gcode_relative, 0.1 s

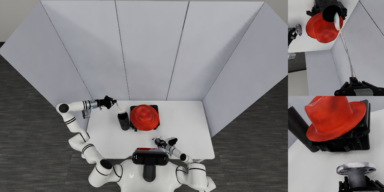R 310 -92 69, 55 55 -63, 38 -84 -39, 43. L 443 241 526, 43 -78 -45, 90 36 23, 3. Camera -91 26 1430, 54 1 -84, 3 -100 0

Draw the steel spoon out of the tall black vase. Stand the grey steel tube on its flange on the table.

T1 G91 G1 X3.4 Y-11.3 Z0.3 A4.0 B3.7 C-5.7 S0.0
T2 G91 G1 X20.5 Y-13.1 Z1.1 A0.1 B0.4 C2.2 S0.0
